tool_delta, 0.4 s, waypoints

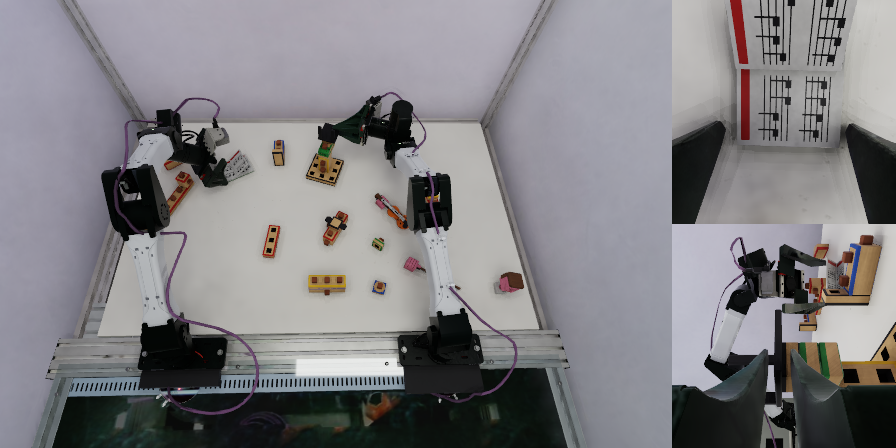R 21 800 765, -96 0 30, 0 100 1, 15. L -340 909 685, 60 72 36, 50 1 -86, 87. Camera 928, 2 88 48, 100 -2 0

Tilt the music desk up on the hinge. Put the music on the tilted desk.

R500500500500500500485 L500503499499500500444
